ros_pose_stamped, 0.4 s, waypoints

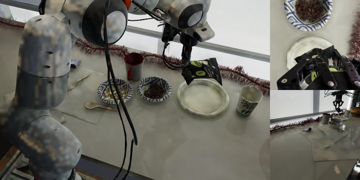R 596 -245 154, -3 2 -100, 98 18 -3, 29. Camera -268 -374 912, 63 25 -73, 37 -93 0
pose: {position: {x: 0.5955, y: -0.2449, z: 0.1540}, orientation: {x: -0.641, y: -0.767, z: 0.001, w: 0.019}}
gripper: {position: 0.0292}

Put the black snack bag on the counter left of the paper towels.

pose: {position: {x: 0.5479, y: -0.0846, z: 0.1913}, orientation: {x: -0.456, y: -0.890, z: 0.008, w: 0.013}}
gripper: {position: 0.0004}
